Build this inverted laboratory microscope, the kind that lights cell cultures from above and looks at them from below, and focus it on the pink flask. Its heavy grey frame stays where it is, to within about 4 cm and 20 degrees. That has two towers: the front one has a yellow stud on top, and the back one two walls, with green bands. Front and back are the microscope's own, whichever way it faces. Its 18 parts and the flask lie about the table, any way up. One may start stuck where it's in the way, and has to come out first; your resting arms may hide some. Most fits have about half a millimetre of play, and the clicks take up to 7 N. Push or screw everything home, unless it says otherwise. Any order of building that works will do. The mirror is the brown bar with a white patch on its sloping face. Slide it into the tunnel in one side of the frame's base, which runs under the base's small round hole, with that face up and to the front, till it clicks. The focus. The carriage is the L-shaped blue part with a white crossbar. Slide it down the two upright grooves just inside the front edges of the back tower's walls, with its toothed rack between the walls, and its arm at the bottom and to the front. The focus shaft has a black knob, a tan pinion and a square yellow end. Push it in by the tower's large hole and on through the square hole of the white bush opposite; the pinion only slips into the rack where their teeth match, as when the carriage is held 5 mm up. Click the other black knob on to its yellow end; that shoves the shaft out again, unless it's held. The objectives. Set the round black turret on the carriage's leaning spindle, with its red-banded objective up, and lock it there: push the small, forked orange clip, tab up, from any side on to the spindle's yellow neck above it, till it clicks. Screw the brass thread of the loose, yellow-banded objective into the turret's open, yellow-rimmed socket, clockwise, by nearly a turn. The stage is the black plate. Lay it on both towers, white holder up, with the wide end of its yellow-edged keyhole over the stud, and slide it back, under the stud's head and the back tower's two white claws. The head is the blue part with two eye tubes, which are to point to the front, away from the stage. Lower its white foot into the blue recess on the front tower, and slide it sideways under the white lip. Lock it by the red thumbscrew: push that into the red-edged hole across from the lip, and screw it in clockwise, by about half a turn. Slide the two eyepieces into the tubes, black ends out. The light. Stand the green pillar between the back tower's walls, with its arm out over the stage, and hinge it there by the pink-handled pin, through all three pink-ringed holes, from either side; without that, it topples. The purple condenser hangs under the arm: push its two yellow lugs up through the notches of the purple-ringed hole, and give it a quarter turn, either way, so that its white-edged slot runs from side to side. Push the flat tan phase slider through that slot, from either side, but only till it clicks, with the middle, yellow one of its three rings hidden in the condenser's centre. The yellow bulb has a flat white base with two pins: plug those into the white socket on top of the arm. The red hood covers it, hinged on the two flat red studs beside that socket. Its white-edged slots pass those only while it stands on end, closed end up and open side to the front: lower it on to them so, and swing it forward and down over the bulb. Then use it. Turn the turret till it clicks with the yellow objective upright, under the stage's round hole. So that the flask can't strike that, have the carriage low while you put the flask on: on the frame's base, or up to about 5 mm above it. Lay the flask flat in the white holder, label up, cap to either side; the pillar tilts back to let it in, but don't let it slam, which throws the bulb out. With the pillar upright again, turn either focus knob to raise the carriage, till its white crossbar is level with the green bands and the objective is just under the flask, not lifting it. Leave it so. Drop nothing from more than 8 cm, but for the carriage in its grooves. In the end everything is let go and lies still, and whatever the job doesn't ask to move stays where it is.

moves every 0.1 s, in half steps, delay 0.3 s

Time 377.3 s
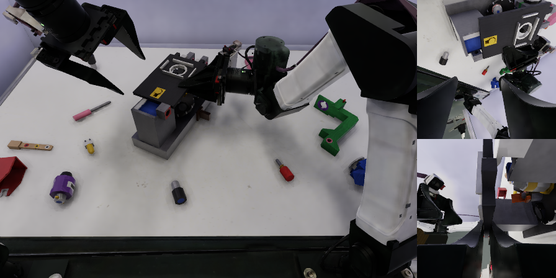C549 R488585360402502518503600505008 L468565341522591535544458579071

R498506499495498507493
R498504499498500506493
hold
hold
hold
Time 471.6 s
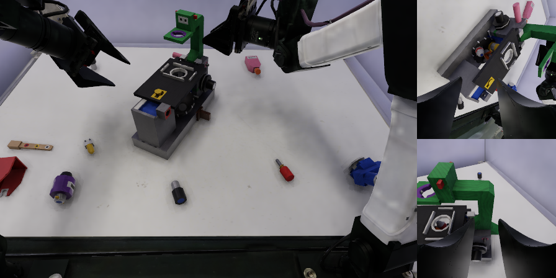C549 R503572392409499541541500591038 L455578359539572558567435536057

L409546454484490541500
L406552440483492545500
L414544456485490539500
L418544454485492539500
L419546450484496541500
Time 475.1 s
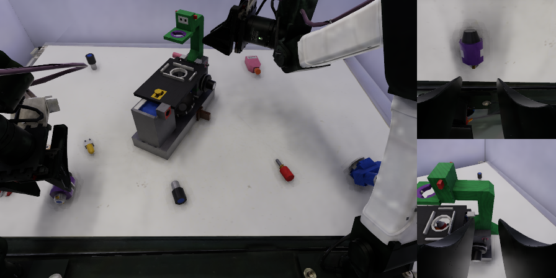C549 R503572392409499541541500591038 L432605306505596526599491513057

L486498507503496508500
L493498501
L497498501
hold
L503498499
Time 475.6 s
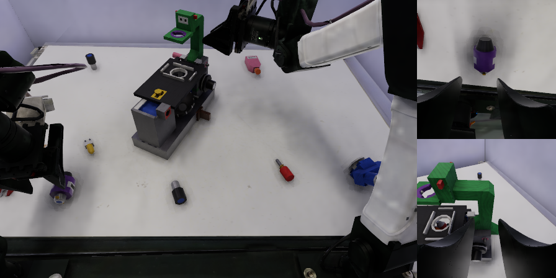C549 R503572392409499541541500591038 L427606308496596526598499518057

L503498499
L503498499
L503498499
L503498499
L503498499
L503498499
L503498499
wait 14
L503504503
L505510504
L506514507
L508520508
L509524510
L507530509
L504534506
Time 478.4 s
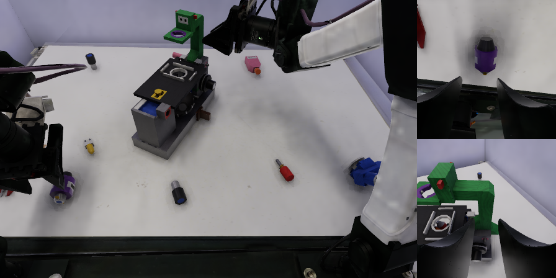C549 R503572392409499541541500591038 L427607308496596526598499518057

L503538503
L502538501
L501538503497500501500
L501532503
L499532502
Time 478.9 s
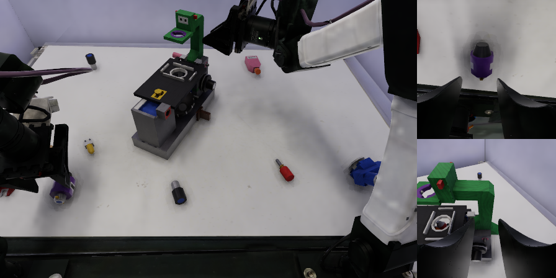C549 R503572392409499541541500591038 L428609310496596527598499518057

L499534502
L498538499
L499536497
L497534497
L498532499
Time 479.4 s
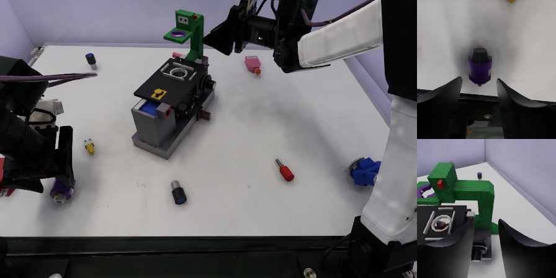C549 R503572392409499541541500591038 L429611311496596527598499518057

L497530497
L497526497
L498522495
L498520495
L497520492
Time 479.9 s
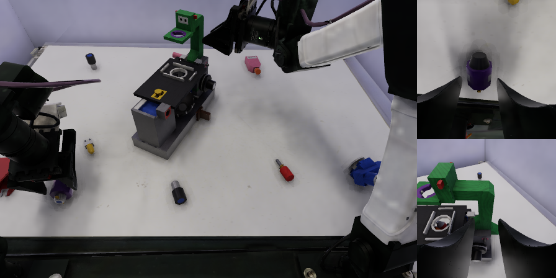C549 R503572392409499541541500591038 L429614312496596527598499518057

L497520492
L497518492
L498512495
L500504500
hold
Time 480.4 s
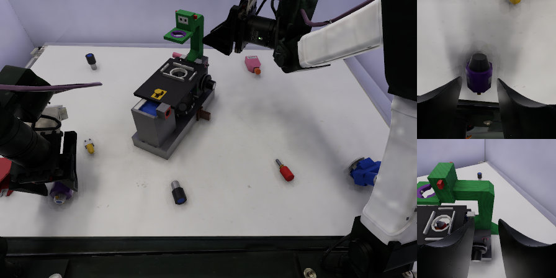C549 R503572392409499541541500591038 L429616311496597526598499518057

hold
hold
hold
L498500499500498500460
L498500499500498500460
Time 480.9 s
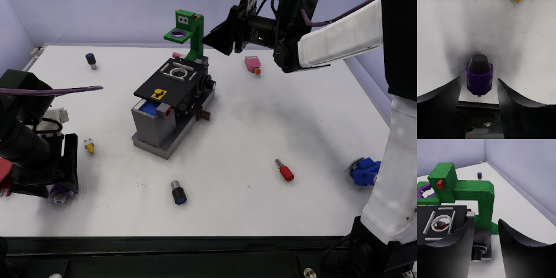C549 R503572392409499541541500591038 L429617311496597526598499518057

L498500499500500500460
L498500499500500500462
L499500497500500500462
L499500497500500500462
L498500499
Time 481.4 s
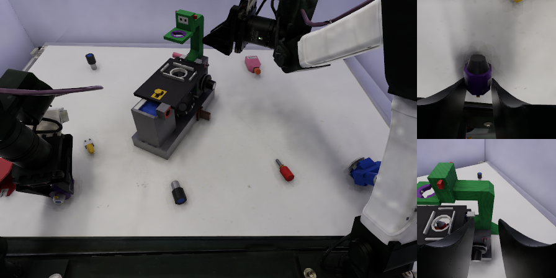C549 R503572392409499541541500591038 L429617311496597526598499518038

L498500499
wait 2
R515490476503496497520 L501488498
R529478454506490496520 L501476498
R529476454506490496515 L501474498
R522470440513486495500 L504458502497498497490
R512482427515484491500 L509442508497496492490
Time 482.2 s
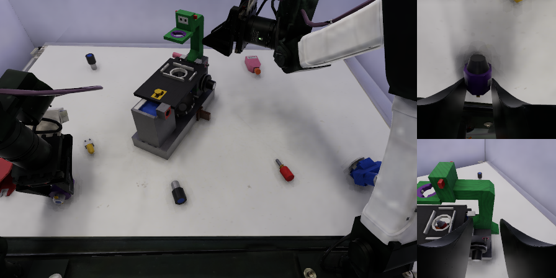C549 R505571390409500541541501591057 L429617311496597526598499518038

R507498407516480489500 L515426515497496488490
R504500430513484490500 L515438515498496488490
R490502432518486493500 L520440509492494483490
R477510431521486492500 L525442502487492479490
R467522416525486491500 L533432505483488473490
